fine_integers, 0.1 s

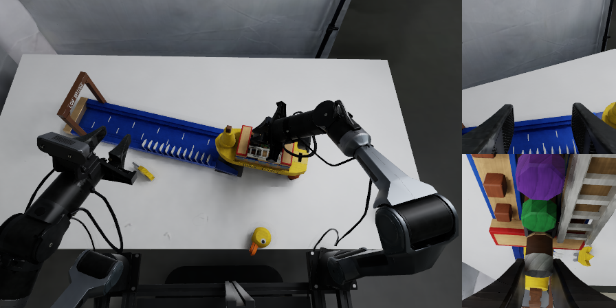R 331 -89 166, 19 62 -76, -97 22 -6, 20. L 237 220 349, 90 -29 -33, -33 -94 -8, 46. Camera -6 2 851, 38 -2 -92, -1 -100 2
33054,-8858,16631,-15859,19378,5204,2042,23745,22017,34925,24167,-4821,17300,4588

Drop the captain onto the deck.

33153,-8854,16242,-15877,19374,5205,0,23746,22009,34926,24171,-4817,17292,4572
